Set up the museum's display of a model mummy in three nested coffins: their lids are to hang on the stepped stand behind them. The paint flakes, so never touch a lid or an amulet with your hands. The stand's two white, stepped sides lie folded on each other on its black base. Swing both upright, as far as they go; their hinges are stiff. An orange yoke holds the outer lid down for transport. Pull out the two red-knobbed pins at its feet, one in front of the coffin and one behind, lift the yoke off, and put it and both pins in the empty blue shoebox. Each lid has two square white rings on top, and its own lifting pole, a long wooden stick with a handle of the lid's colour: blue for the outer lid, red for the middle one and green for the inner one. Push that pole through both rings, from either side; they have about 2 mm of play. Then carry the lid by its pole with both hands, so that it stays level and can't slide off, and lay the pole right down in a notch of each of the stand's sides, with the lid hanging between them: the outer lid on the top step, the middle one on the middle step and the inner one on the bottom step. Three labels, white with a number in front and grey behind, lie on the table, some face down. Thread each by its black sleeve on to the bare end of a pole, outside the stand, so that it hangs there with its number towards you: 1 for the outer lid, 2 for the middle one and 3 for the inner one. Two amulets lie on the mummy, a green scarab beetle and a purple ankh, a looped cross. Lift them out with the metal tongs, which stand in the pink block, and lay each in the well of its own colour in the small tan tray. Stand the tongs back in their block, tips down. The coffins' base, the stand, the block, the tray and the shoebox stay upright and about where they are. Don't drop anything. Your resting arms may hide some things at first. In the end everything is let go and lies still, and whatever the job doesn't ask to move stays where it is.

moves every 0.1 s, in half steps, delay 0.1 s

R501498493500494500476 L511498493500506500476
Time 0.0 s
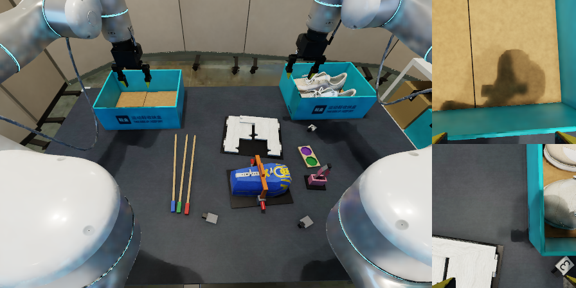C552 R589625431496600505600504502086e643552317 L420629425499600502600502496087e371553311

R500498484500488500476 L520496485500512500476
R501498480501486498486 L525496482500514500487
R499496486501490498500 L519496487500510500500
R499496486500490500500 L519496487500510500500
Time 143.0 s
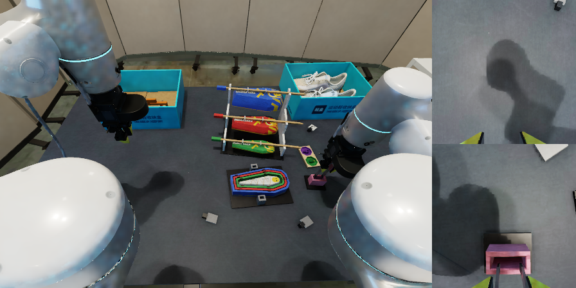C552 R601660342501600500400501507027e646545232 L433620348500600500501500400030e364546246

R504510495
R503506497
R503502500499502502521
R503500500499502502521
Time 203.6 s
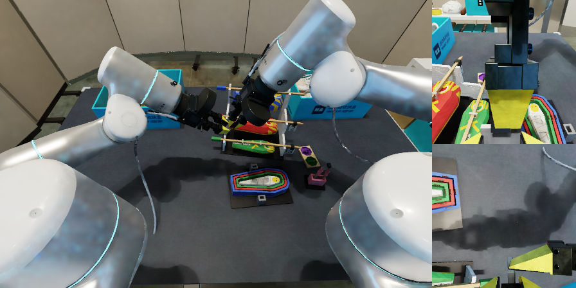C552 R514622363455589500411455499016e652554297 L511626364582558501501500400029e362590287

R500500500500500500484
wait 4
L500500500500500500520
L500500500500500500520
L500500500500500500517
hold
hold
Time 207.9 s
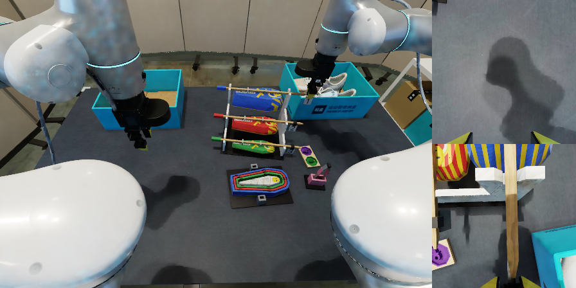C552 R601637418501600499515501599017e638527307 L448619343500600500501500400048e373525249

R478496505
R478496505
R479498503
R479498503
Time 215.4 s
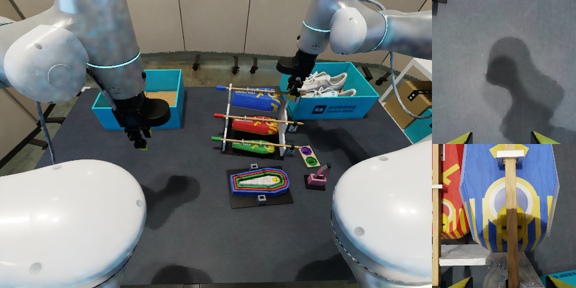C552 R581636421493600501514500599059e636528311 L448619343500600500501500400048e373525249

R505416473503500497500
R509398440501500496500
R515396401499500492500
R517404379500498490500
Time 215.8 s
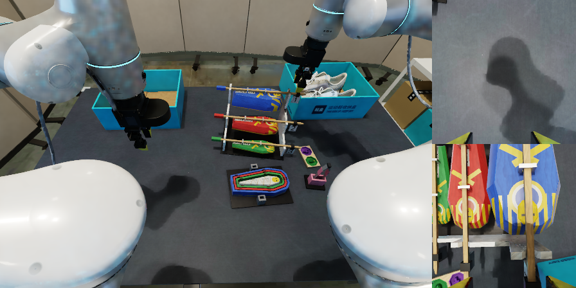C552 R584621413495600500515500599059e636521302 L448619343500600500501500400048e373525249

R508430393499498492500e504464392
R504452420499498494500e504480420
R496478461
R497492485
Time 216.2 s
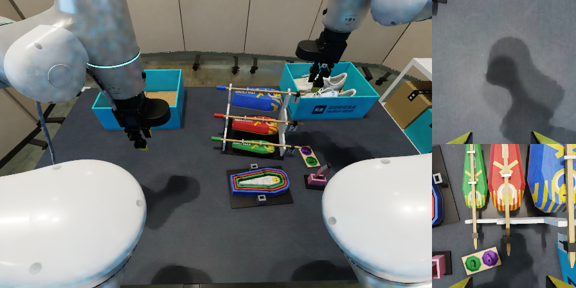C552 R587608395500600500515500599059e636513283 L448619343500600500501500400048e373525249

R495500496
R497500497
hold
hold
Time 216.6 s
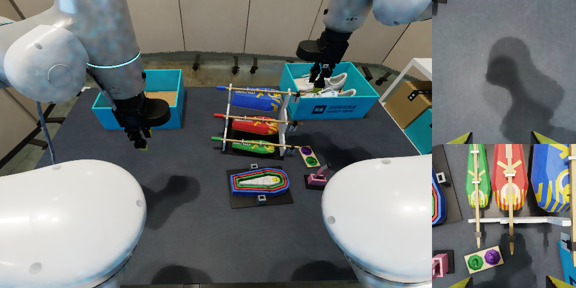C552 R587608394500600500515500599059e636513282 L448619343500600500501500400048e373525249

hold
hold
hold
hold
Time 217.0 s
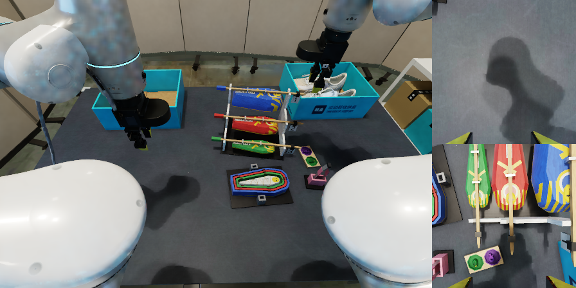C552 R587608394500600500515500599059e636513282 L448619343500600500501500400048e373525249

hold
hold
hold
hold
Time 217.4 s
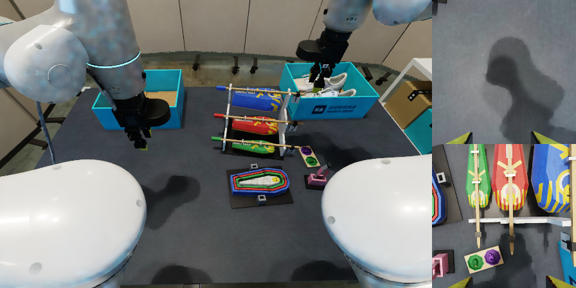C552 R587608394500600500515500599059e636513282 L448619343500600500501500400048e373525249

hold
hold
hold
hold
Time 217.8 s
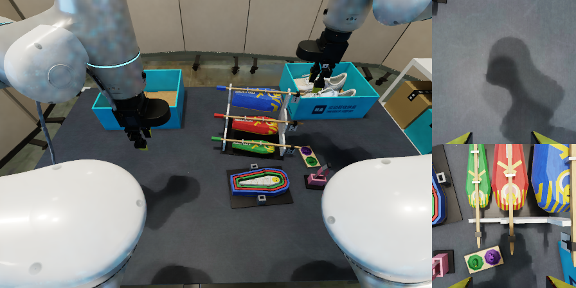C552 R587608394500600500515500599059e636513282 L448619343500600500501500400048e373525249

done
